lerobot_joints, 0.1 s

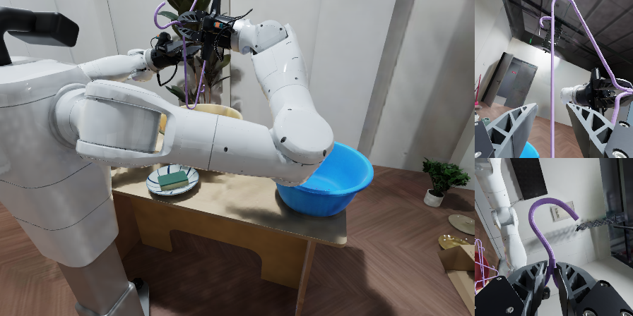R joints -30 -25 52 -103 52 -40 51, 376 -82 582, -3 99 14, 34 -12 93, 14. L joints 12 -54 -16 -70 -104 13 -58, 506 -36 510, -2 -95 32, -92 14 36, 36. Camera -286 -516 637, 79 33 -51, 38 -92 0
{"right_j1.pos": -29.6, "right_j2.pos": -25.4, "right_j3.pos": 52.4, "right_j4.pos": -102.5, "right_j5.pos": 51.7, "right_j6.pos": -39.5, "right_j7.pos": 51.2, "right_grip.pos": 18, "left_j1.pos": 12.3, "left_j2.pos": -54.0, "left_j3.pos": -15.9, "left_j4.pos": -70.0, "left_j5.pos": -104.4, "left_j6.pos": 13.4, "left_j7.pos": -58.3, "left_grip.pos": 46}

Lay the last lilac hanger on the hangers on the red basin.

{"right_j1.pos": -29.6, "right_j2.pos": -25.4, "right_j3.pos": 52.4, "right_j4.pos": -102.5, "right_j5.pos": 51.7, "right_j6.pos": -39.5, "right_j7.pos": 51.2, "right_grip.pos": 0, "left_j1.pos": 12.1, "left_j2.pos": -54.1, "left_j3.pos": -16.0, "left_j4.pos": -69.9, "left_j5.pos": -104.5, "left_j6.pos": 13.6, "left_j7.pos": -58.3, "left_grip.pos": 45}
